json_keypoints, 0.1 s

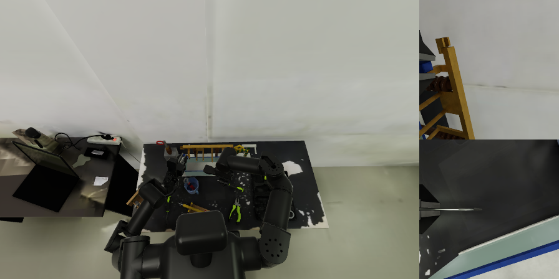R 367 -152 71, -6 -12 -99, 90 -44 0, 3. L 497 97 239, 87 -35 -34, -37 -93 0, 15. Camera 44 -28 1300, 46 -3 -89, -6 -100 0
{"right": {"points": [373.9, -137.2, 189.4, 356.6, -147.0, 70.5, 377.5, -157.4, 70.6]}, "left": {"points": [392.1, 139.5, 279.9, 489.9, 80.8, 238.9, 503.1, 113.3, 238.7]}}

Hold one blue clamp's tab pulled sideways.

{"right": {"points": [365.6, -131.2, 215.9, 363.5, -136.7, 95.6, 380.8, -146.6, 97.4]}, "left": {"points": [392.2, 147.5, 280.1, 493.2, 96.5, 238.8, 500.6, 115.0, 238.8]}}
